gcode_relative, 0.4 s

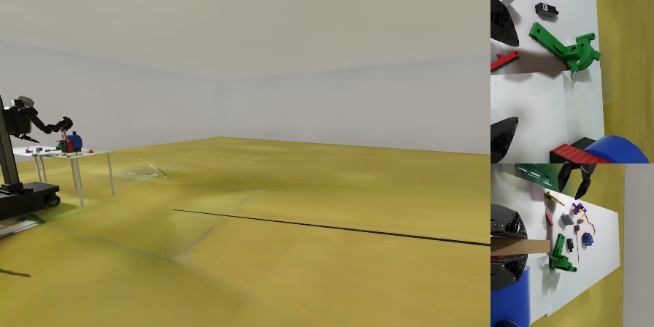R 437 -91 312, 7 86 -50, 100 -8 0, 20. L 272 239 147, 82 -9 -56, -11 -99 -1, 92. Camera -1644 -3842 562, 90 38 -21, 39 -92 0

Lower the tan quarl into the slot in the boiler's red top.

T1 G91 G1 X-0.9 Y0.5 Z-6.7 A-0.1 B0.0 C0.1 S0.0
